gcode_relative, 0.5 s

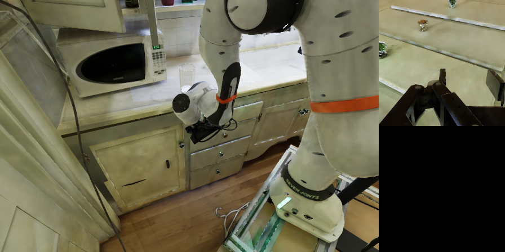R 467 -84 -125, 13 -56 -82, 41 78 -47, 52. Camera 53 457 518, 50 -53 -68, -73 -68 0

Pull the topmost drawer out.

G91 G1 X-32.1 Y-62.4 Z9.3 A-0.4 B2.3 C-1.0 S52.6
